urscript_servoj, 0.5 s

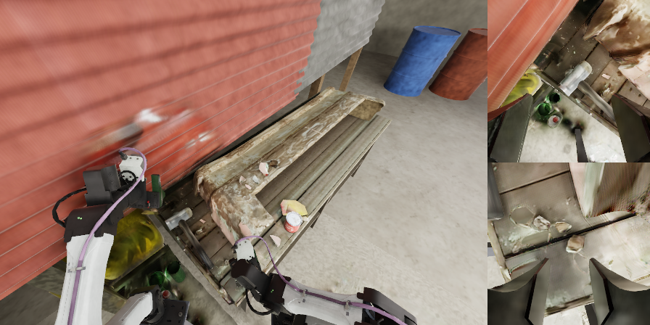R joints 68 62 21 -3 27 24, 158 -32 60, 66 41 -63, 53 -85 0, 44. L joints 16 58 75 -50 14 9, 278 291 323, 85 -1 -53, -2 -100 0, 87. Camera -86 -47 869, 70 5 -71, 8 -100 1
servoj([1.1907, 1.0845, 0.3604, -0.0575, 0.4751, 0.4257]) # right
rq_move(125) # right
servoj([0.2757, 1.0163, 1.3130, -0.8789, 0.2446, 0.1552]) # left
rq_move(0) # left

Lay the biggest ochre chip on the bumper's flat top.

servoj([1.1924, 1.0711, 0.3316, -0.0326, 0.5123, 0.4317]) # right
rq_move(123) # right
